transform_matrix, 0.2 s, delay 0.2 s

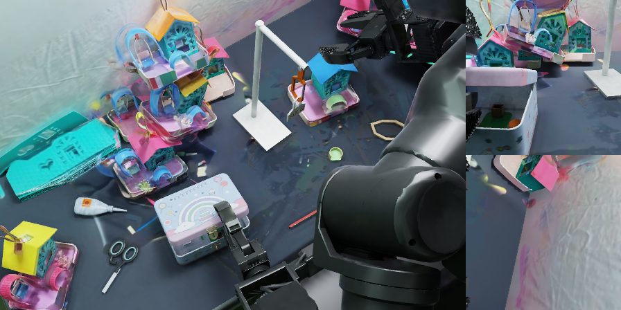R 384 -228 180, 82 12 -56, 14 -99 -2, 82. L 256 224 113, 87 -30 -40, -37 13 -92, 39. Camera -22 469 1084, 33 -33 -89, -70 -71 0
right matrix: 0.556 0.136 0.820 0.384 0.062 -0.991 0.122 -0.228 0.829 -0.017 -0.560 0.180; gripper: 0.082
left matrix: -0.326 -0.374 0.868 0.256 -0.945 0.128 -0.299 0.224 0.001 -0.919 -0.395 0.113; gripper: 0.039

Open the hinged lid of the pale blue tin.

left matrix: -0.326 -0.382 0.864 0.255 -0.945 0.132 -0.298 0.224 0.000 -0.915 -0.404 0.111; gripper: 0.026
